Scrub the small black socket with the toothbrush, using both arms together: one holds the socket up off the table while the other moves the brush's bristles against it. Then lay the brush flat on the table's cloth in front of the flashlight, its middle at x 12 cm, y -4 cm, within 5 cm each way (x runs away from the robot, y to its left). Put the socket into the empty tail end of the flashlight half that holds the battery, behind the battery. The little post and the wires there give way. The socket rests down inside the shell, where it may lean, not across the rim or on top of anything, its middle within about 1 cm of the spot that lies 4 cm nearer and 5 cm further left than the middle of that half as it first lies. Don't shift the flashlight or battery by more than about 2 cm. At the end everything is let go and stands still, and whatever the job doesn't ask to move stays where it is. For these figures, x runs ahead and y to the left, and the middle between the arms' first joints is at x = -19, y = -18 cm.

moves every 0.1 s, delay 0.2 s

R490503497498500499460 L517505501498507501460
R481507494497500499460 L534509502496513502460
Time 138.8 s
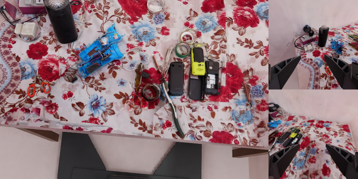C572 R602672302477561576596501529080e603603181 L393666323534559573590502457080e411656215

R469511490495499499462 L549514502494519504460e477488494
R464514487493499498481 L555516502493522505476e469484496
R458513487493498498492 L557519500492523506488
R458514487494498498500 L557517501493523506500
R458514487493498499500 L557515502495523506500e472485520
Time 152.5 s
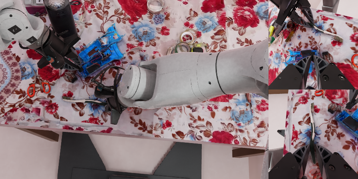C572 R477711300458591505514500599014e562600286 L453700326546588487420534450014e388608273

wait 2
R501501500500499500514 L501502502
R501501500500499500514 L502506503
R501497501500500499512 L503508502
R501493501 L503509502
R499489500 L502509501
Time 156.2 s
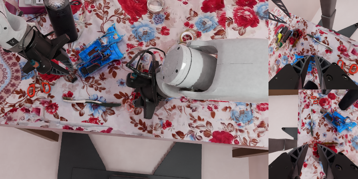C572 R500682298459591505513500599028e586578272 L451682317547587487421535450022e378601262

hold
hold
hold
hold
hold
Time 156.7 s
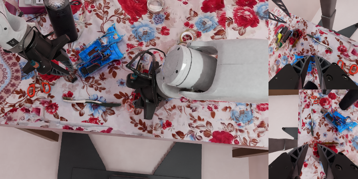C572 R500682298459591505513500599028e586578272 L451682317547588487421535450022e378601262

hold
hold
hold
hold
hold
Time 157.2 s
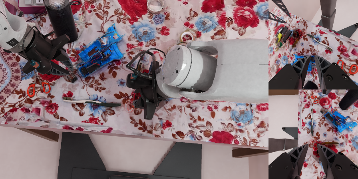C572 R500682298459591505513500599028e586578272 L451682317547588487421535450022e378601262

hold
hold
hold
hold
hold
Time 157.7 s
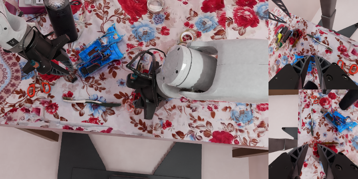C572 R500682298459591505513500599028e586578272 L451682317547588487421535450022e378601262

done
